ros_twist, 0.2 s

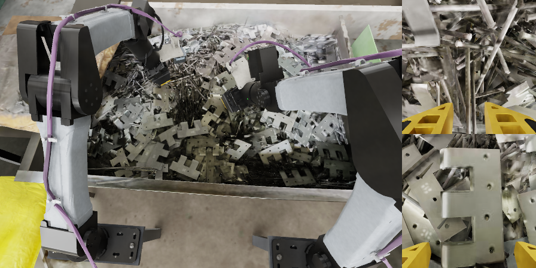R 431 -77 93, 52 29 -80, 58 -81 8, 67. L 496 164 76, 10 -24 -97, -89 -45 2, 23. Camera 53 -3 661, 38 5 -92, 7 -100 -3

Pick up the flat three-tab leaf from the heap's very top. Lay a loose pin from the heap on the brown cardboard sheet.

right_twist: {linear: {x: 0.000, y: 0.000, z: 0.000}, angular: {x: 0.00, y: 0.00, z: 0.00}}
right_gripper: {position: 0.067}
left_twist: {linear: {x: 0.000, y: 0.000, z: 0.000}, angular: {x: 0.00, y: 0.00, z: 0.00}}
left_gripper: {position: 0.022}
